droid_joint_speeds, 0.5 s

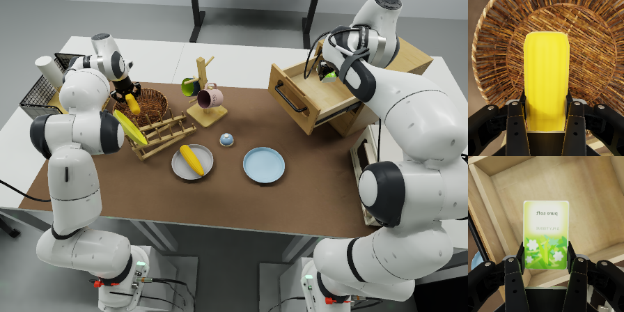R joints -17 1 17 -97 4 117 -10, 646 -349 361, 32 11 -94, 20 -98 -4, 50. L joints -7 36 18 -79 -12 111 -18, 709 505 103, 0 -1 -100, 56 -83 1, 42. Camera -143 -47 998, 54 3 -84, 7 -100 0

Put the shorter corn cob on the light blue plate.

[0.00, 0.00, 0.00, 0.00, 0.00, 0.00, 0.00, 0.88, 0.00, 0.01, 0.00, 0.01, 0.00, -0.01, 0.00, 0.98]
